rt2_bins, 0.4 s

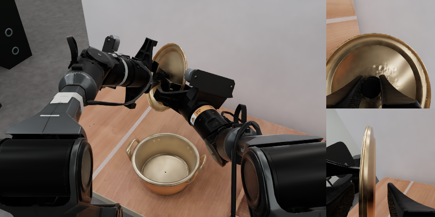R 318 159 217, 60 79 -11, 67 -57 -48, 44. L 327 213 223, 84 -9 -54, 53 -8 84, 23. Camera -193 -101 651, 65 37 -66, 49 -87 0

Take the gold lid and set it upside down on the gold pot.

0 128 128 128 127 128 128 255 128 128 128 128 128 128 255
